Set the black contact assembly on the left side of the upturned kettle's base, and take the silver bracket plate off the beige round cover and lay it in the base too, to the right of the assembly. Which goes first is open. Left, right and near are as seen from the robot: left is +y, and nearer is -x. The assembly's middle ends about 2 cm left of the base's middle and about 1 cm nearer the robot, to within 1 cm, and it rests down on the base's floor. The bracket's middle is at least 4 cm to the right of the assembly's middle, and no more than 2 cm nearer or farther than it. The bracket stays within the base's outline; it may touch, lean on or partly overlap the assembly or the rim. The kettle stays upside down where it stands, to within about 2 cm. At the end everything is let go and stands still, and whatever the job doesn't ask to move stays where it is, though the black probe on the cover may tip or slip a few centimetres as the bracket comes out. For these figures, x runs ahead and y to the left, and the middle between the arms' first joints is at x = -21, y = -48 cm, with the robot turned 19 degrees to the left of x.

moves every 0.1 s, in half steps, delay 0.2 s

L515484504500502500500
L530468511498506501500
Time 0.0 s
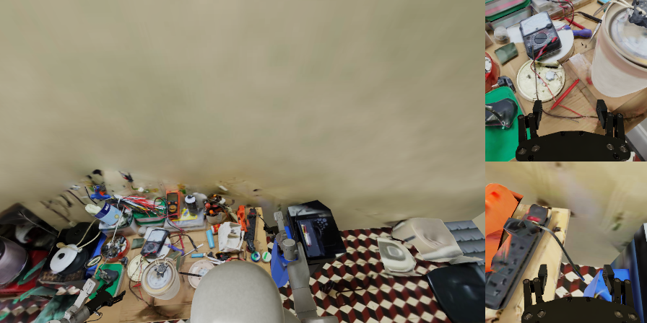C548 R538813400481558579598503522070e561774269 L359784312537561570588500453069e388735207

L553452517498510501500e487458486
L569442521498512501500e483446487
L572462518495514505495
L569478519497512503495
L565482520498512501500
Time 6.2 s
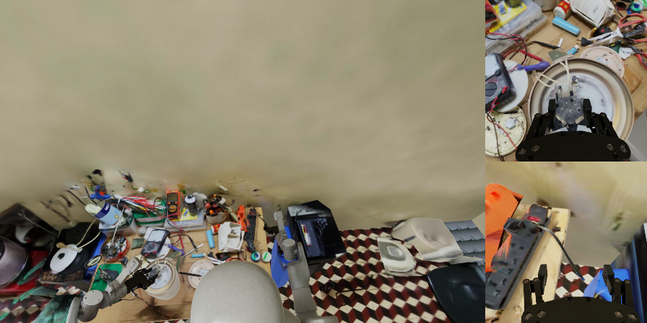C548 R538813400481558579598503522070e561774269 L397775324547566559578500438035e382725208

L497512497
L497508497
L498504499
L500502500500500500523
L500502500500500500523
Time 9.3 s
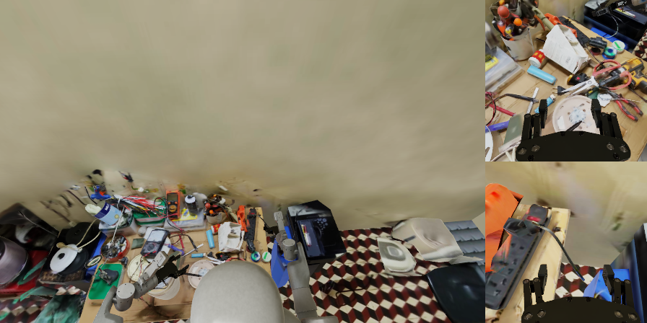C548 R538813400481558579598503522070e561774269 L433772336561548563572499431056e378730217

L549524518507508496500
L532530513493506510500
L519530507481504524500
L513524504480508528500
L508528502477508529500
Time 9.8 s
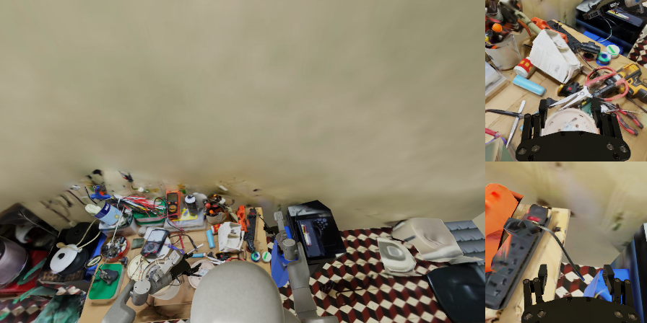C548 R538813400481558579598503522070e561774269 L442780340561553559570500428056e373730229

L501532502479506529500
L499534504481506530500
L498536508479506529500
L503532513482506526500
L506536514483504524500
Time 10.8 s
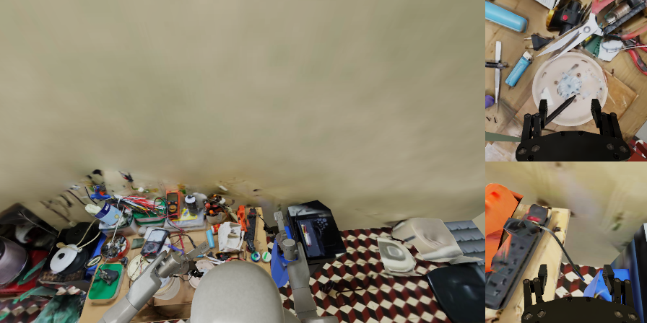C548 R538813400481558579598503522070e561774269 L444807337527594520563498422056e375738263

L487532509488502521500
L490528512490504520500
L494510515497502512500
L495510509495502509500e511474541
L496516505493502510500e515472544
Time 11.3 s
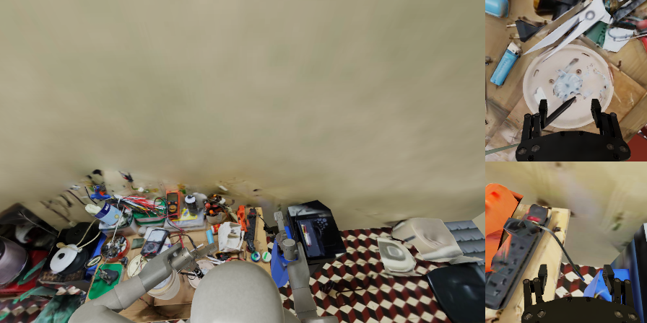C548 R538813400481558579598503522070e561774269 L442815337513599510561500421056e377729282

L496512507495502511500
L498508508496502507500
L497510503496502507500
L498510501496500505500
L499508504496500505500
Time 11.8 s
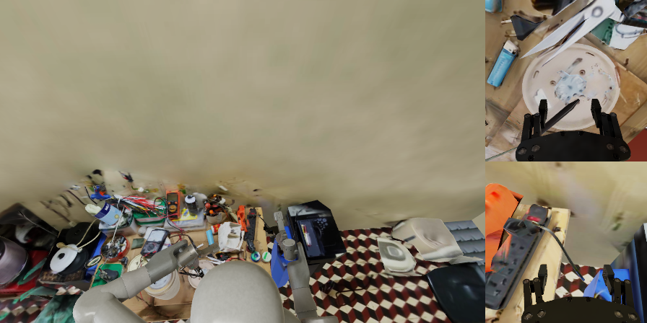C548 R538813400481558579598503522070e561774269 L441818338506600504560500420056e380725289

L498508501496500505500e511480526
L497506503498502506500
L494502507
hold
Le504488509
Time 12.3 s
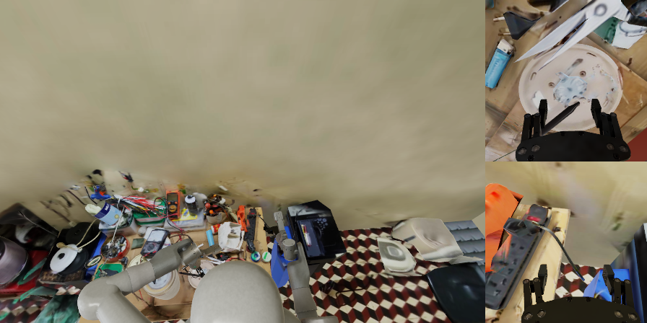C548 R538813400481558579598503522070e561774269 L441820338503600502560500420056e382723294

Le502488509
L496498505
L499498504
hold
hold
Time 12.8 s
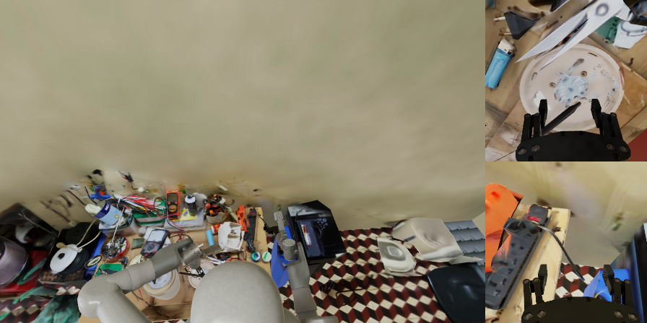C548 R538813400481558579598503522070e561774269 L441820338503600502560500420056e383722295

L506512502
L512526501
L511528497
L505524495e513488520
L501520498e512480522
L495516505
L497508503
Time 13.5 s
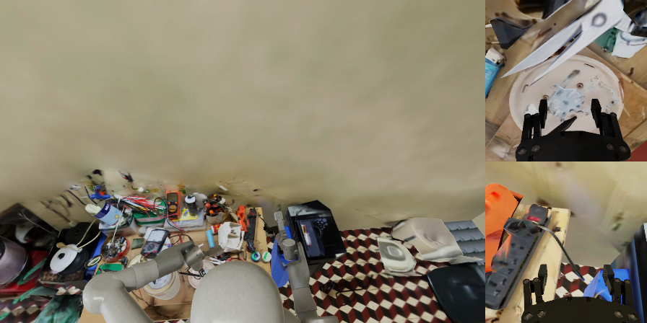C548 R538813400481558579598503522070e561774269 L443826338503600501560499420056e385722297

hold
L500502500500500500477
L500502500500500500477
L499500498499500502485
L499500498499500502488
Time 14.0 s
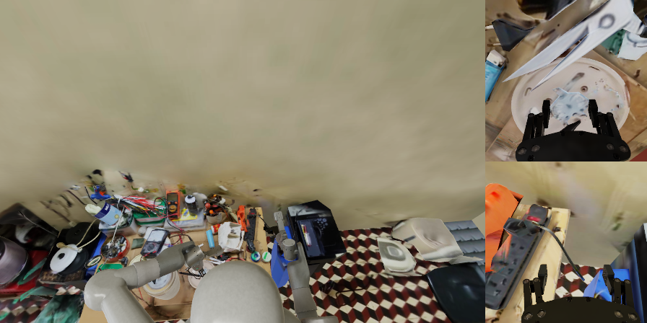C548 R538813400481558579598503522070e561774269 L443827338503600502560500420047e386721299

L501502498500500500488
L501502498498500499488
L508496502
L515490506
L517472507e509470519
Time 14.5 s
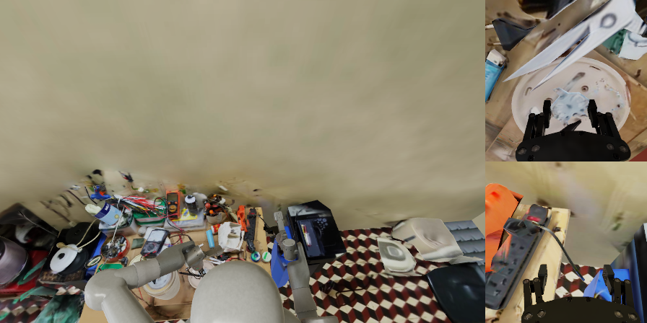C548 R538813400481558579598503522070e561774269 L443827338502600501560500420047e386720299

L512458508e505456518
L507442512
L504436507
L501460504
L498486506e498482501
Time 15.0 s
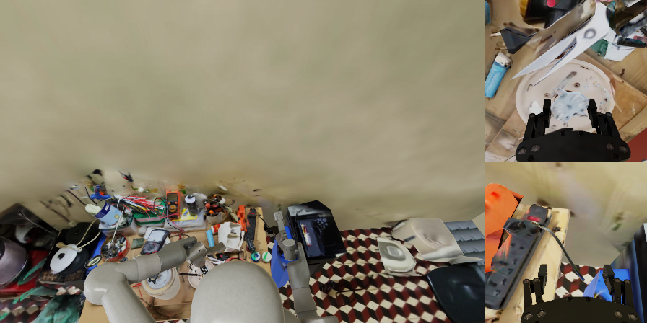C548 R538813400481558579598503522070e561774269 L447817339502600500560499420047e387715302

Le501488502
hold
hold
hold
hold
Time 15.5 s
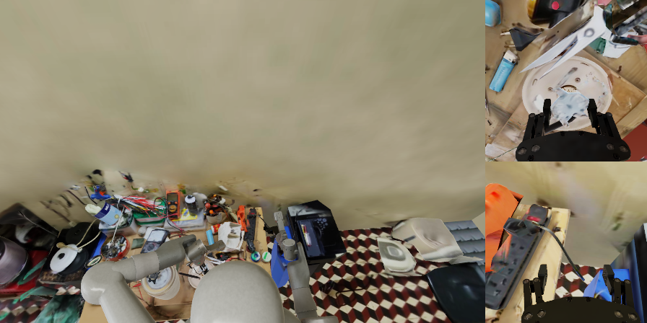C548 R538813400481558579598503522070e561774269 L446815340502600501560500420047e386710301

L497478497501502498490
L491456495502506499490
L480426498503508497490
L478408496503510497490e471428469
L473398499505510497490e473420463
L473394501505512497490
L469394500505512495490
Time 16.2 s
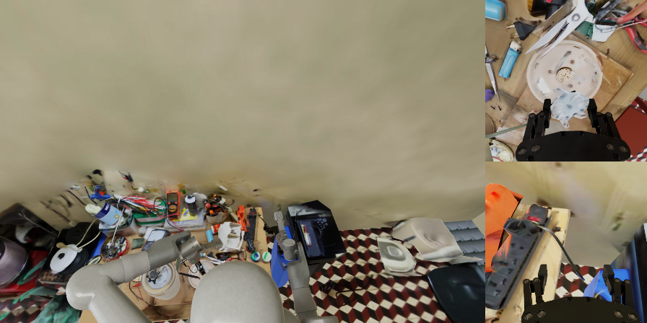C548 R538813400481558579598503522070e561774269 L443797337505600501552498415047e381700295

L466396495505512495490
L447412481505512495490
L430430470507514496490e461462396
L429462464505512495490
L437486466504508495490
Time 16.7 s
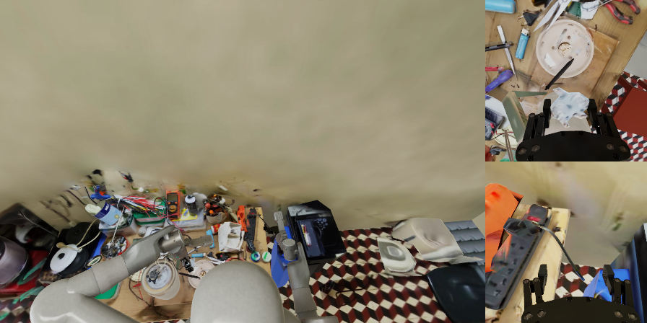C548 R538813400481558579598503522070e561774269 L431775332509600503540499408047e373688278

L441498465502506494490
L447502466504506495490e472574415
L454504471503504497490e478586423
L468508472502502494490
L478506481
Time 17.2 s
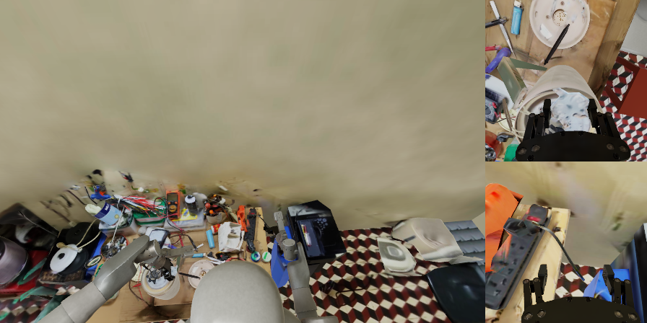C548 R538813400481558579598503522070e561774269 L415774323511599504532500405047e366695257

L484510489501504496490
L486514492501506496490
L486514492
L487512494501502498490
L493508496
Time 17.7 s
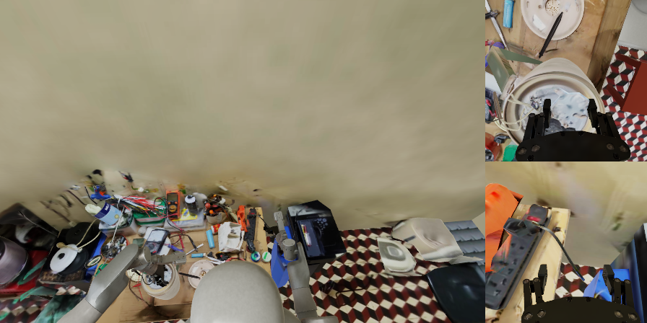C548 R538813400481558579598503522070e561774269 L411776320514599504528500404047e365705248

L497510497
L498512499
L496512501
L496510499
L498512499
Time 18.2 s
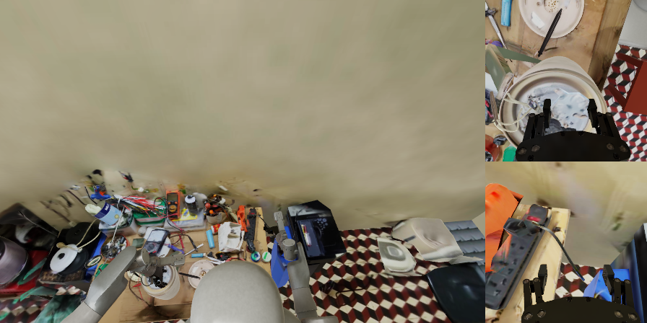C548 R538813400481558579598503522070e561774269 L410778320514599504527500404047e365707246

L498510501e499492504
L498506499
L499504498
hold
hold
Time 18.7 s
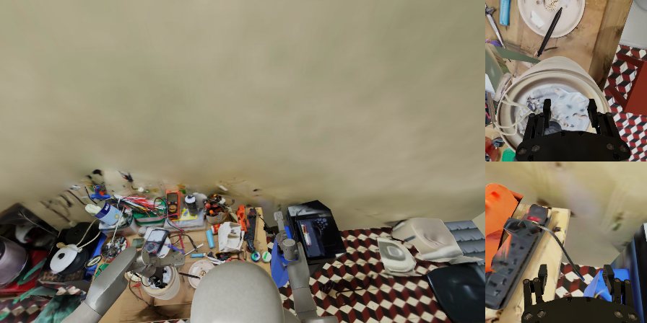C548 R538813400481558579598503522070e561774269 L409780319514599504527500404047e365707246

hold
L498500499500500500514
L500500500500500500507
hold
hold
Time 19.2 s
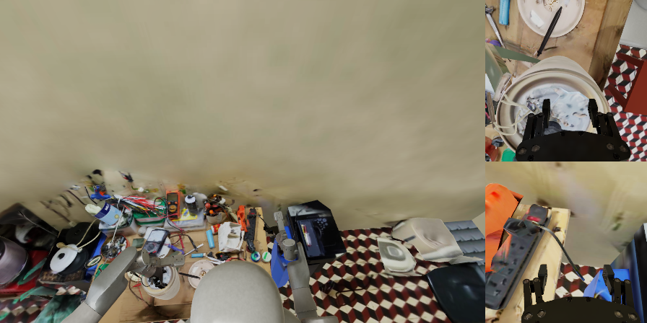C548 R538813400481558579598503522070e561774269 L409780319514599504527500404055e365707246

hold
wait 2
L498484499501496498500
L498468499502490494500
L496462499506484485500
L493462496510482480500
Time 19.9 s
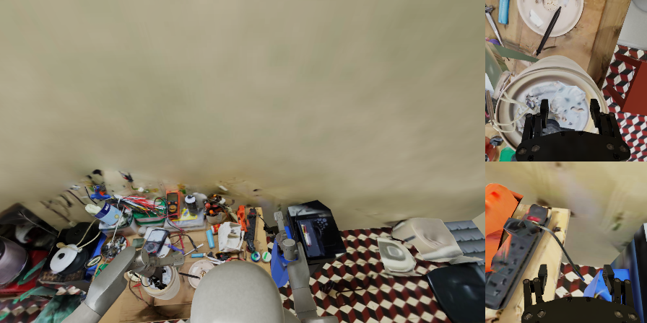C548 R538813400481558579598503522070e561774269 L409777319516599504530499405053e365709243

L488472484508482479500
L485476481508482477500
L486470484509480476500
L483468487508480477500
L490482493506488487500
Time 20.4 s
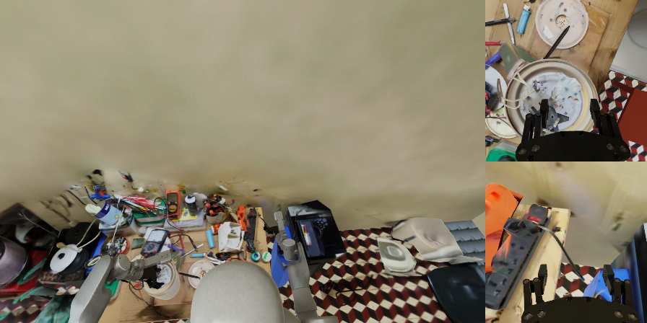C548 R538813400481558579598503522070e561774269 L407768317534593517545500411053e368714231

L493496496
hold
hold
hold
hold
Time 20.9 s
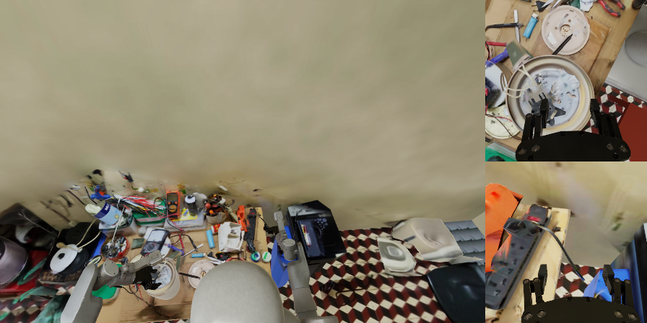C548 R538813400481558579598503522070e561774269 L406765316538590522550500413053e370716224

hold
hold
hold
hold
hold
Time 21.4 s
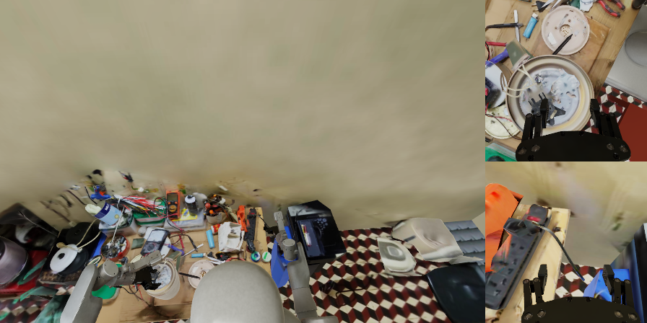C548 R538813400481558579598503522070e561774269 L406765316538590522550500413053e371716224

hold
hold
hold
hold
hold
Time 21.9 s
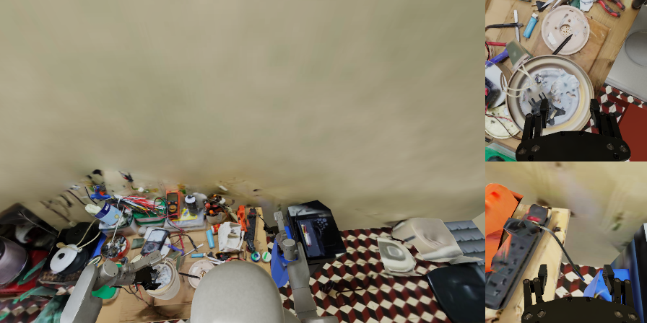C548 R538813400481558579598503522070e561774269 L406765316538590522550500413053e371716224

done
